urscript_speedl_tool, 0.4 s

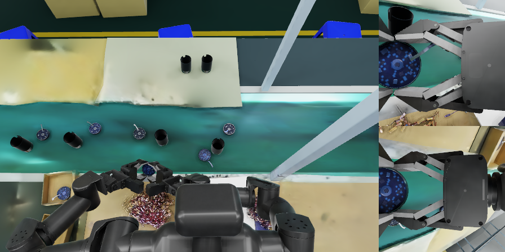R -200 1187 267, -72 50 48, 12 -59 80, 62. L -229 1194 276, 57 70 43, -12 59 -80, 62. Camera 1313, -2 92 38, 100 2 0

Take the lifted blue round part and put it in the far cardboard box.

speedl(in_tool([0.005, 0.000, -0.001, 0.01, 0.00, -0.01]), a=5) # right
rq_move(67) # right
speedl(in_tool([0.000, 0.000, 0.000, 0.00, 0.00, 0.00]), a=5) # left
rq_move(148) # left
